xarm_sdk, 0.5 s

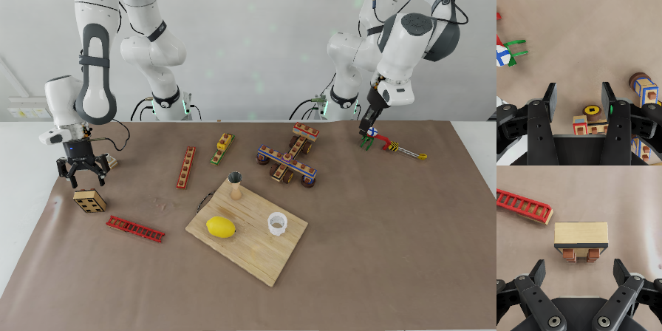R 531 -565 83, 53 5 -85, 8 -100 -1, 85. L 400 342 220, 0 0 -100, 77 -64 0, 49. Camera 1043 -50 897, -59 1 -81, 1 100 1
right.set_servo_cartesian([531.2, -565.0, 83.2, -179.3, -32.0, 4.1])
right.set_gripper_position(827)
left.set_servo_cartesian([400.4, 341.7, 220.1, -179.9, 0.2, 50.5])
left.set_gripper_position(477)

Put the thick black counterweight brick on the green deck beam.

right.set_servo_cartesian([545.0, -564.2, 61.3, -179.3, -32.1, 4.1])
right.set_gripper_position(828)
left.set_servo_cartesian([400.5, 341.6, 220.0, -179.9, 0.2, 50.5])
left.set_gripper_position(482)
